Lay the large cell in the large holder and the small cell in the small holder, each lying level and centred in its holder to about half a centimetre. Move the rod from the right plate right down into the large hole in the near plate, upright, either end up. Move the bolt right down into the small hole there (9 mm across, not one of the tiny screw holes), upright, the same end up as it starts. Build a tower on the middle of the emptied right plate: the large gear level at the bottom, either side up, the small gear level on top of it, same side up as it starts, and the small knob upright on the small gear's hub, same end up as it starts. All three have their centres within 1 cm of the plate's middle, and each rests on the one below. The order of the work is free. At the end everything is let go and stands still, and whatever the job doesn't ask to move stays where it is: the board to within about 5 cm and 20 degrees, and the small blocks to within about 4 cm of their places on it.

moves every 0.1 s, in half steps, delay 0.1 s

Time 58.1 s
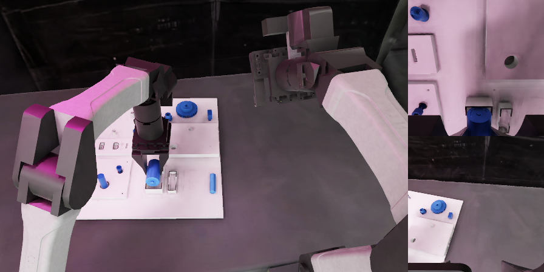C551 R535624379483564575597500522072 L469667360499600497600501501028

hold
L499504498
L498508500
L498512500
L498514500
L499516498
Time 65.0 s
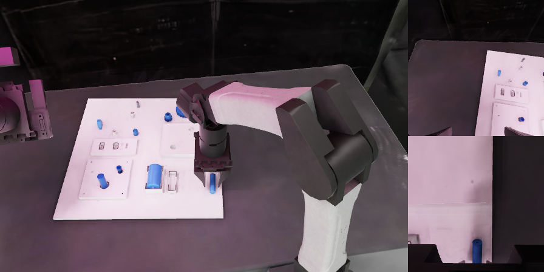C551 R504673354500599512600500498029 L415625354485567572598501519074

R504506507
R502502507
R505500505
R505500503
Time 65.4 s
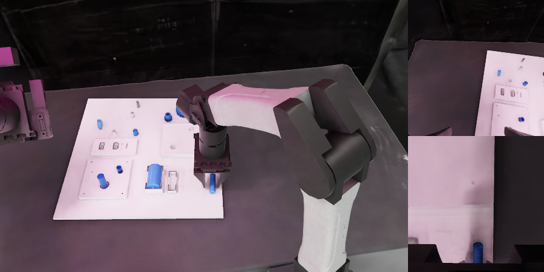C551 R504674354500599512600500498029 L415625354485567572598501519074

R505500503
R505500503
R505500503
R503500503
hold
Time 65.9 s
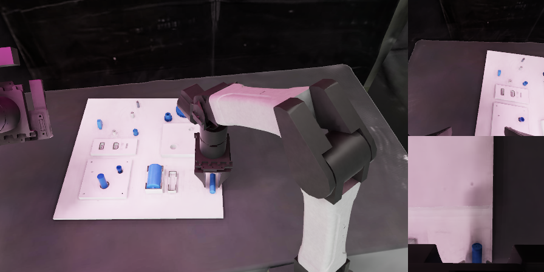C551 R505674355500599512600500498029 L415625354485567572598501519074

hold
hold
R500500500498502500471
R500500500498502500471
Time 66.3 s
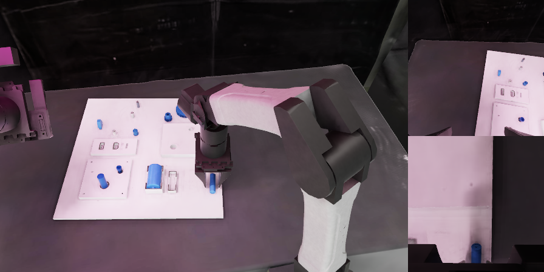C551 R505674355500599512600500499023 L415625354485567572598501519074

R500500500500502500484
R500498500500502500490
R500498500500502500490
R500498500500500500490
R500472500
R500446500
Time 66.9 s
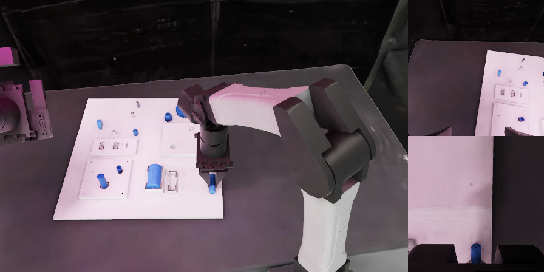C551 R505674354500599512600500499011 L415625354485567572598501519074

R475436500496500499490
R451434500496498501490
R430446493490498500490
R419462478484496498490
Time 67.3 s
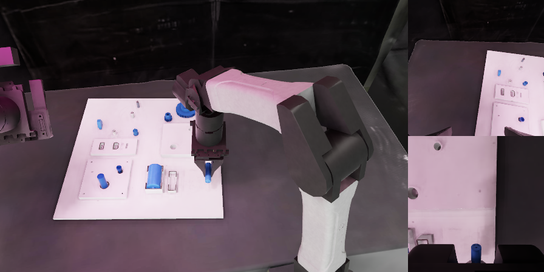C551 R499665358499599513600501499011 L415625354485567572598501519074

R419488470480496497490
R423506469480498497490
R439516473483500496490
R450520478486502497490
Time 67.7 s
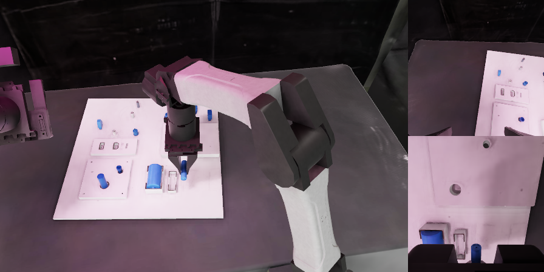C551 R485666356499600505600501502011 L415625354485567572598501519074

R465514481490502498490
R475508486494502501490
R482504489
R488502491
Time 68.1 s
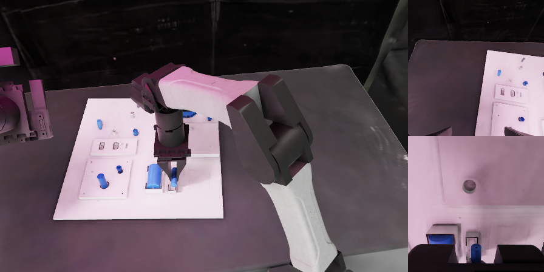C551 R482669355501600501600499501011 L415625354485567572598501519074

R487500493
R489498493
R489498493
R489498493
R489498493
R491498496
R492498498
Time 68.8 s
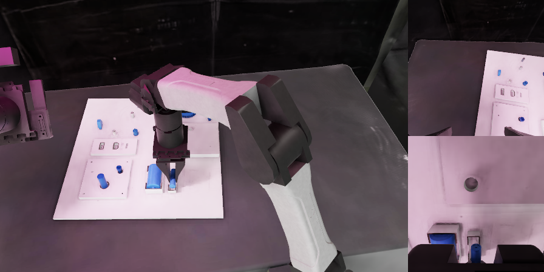C551 R481669354500600500600500501011 L415625354485567572598501519074

R496498501
hold
hold
hold
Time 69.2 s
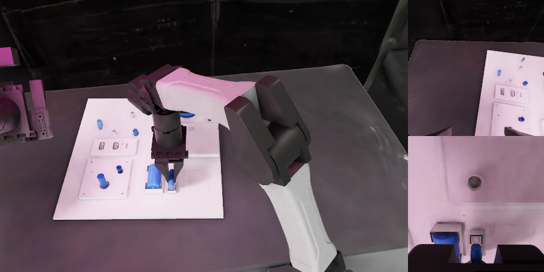C551 R481669354500600500600500501011 L415625354485567572598501519074

hold
R502506500
R503512503
R501514502
R501518502
R503520503
R506518501
R508516500
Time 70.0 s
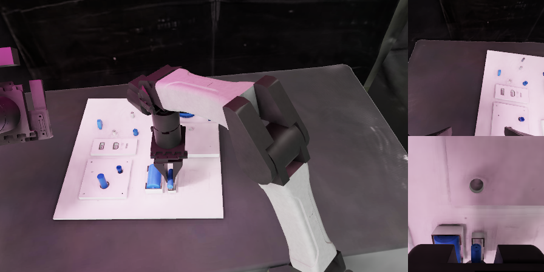C551 R480670355499600501600501501011 L415625354485567572598501519074

R509514498
R509512498
R509512498
R509512498
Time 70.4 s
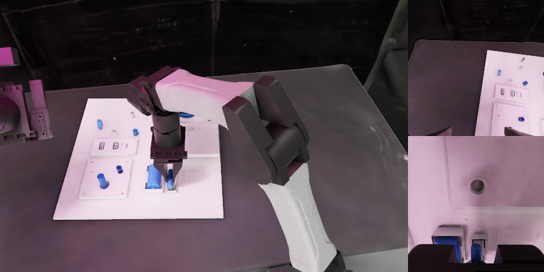C551 R480670355499600501600501501011 L415625354485567572598501519074

R508510500
R504506501
hold
hold
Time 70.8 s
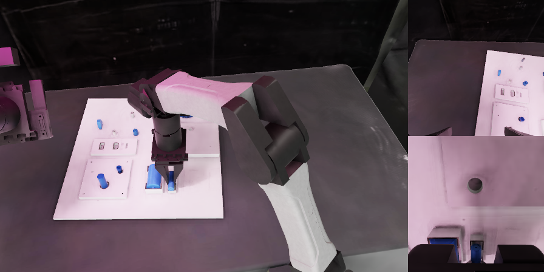C551 R480671354500600500600500501011 L415625354485567572598501519074

hold
R503500505
R504498509
R503498513
R502496517
R500496518
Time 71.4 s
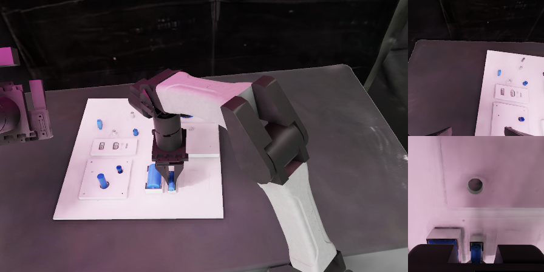C551 R481672354499600499600501501011 L415625354485567572598501519074

R500498518
R500496516
R499496514
R499496514
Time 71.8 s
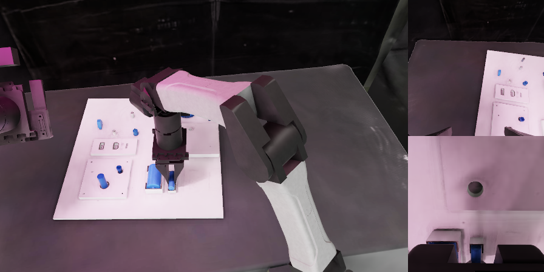C551 R481672355499600498600501502011 L415625354485567572598501519074

R499496514
R499496514
R499496512
R500494508
R501494506
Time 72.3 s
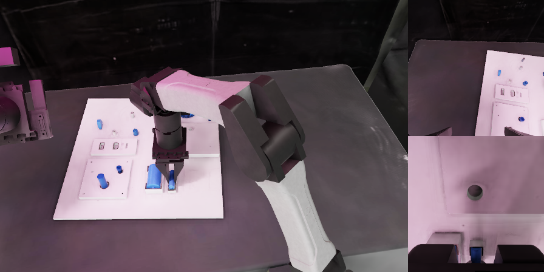C551 R481672356500600498600500501011 L415625354485567572598501519074

R499494506
R499494506
R499494506
R499496506
R499496506
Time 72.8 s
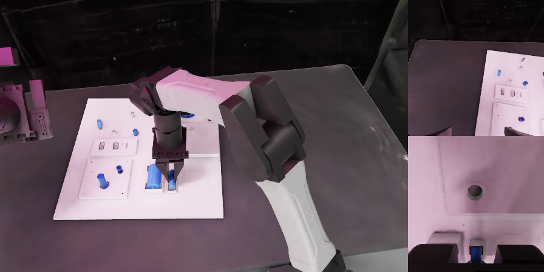C551 R481672356500600498600500502011 L415625354485567572598501519074

R499496506
R499496506
R499496506
R499498506
R499498506
R499498506
R499498506
R499498506
R499498506
R499498506
R499498506
R499498506
R499498504502500500514
R499498504502500500512
R499498504502500500511
R501500488
R505502470488498497500
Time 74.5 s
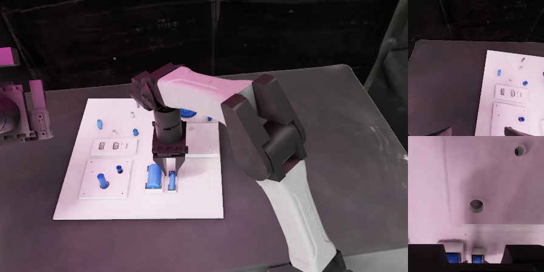C551 R480672361498600505600502501020 L415625354485567572598501519074

R506502468488498497500
R508502469488498497500
R509502473489498495500
R506478477490498498500
